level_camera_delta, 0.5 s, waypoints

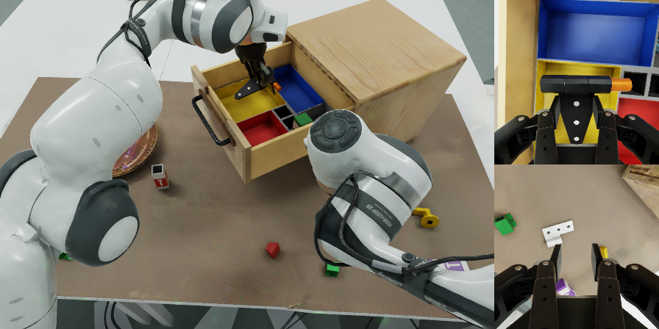R 218 659 368, 29 93 22, 39 -32 86, 34. L 27 584 677, 16 97 18, 54 7 -84, 43. Camera 862, 0 82 57, 100 0 0

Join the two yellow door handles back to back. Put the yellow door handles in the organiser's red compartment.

R565529505484494509499 L500538504504507505490
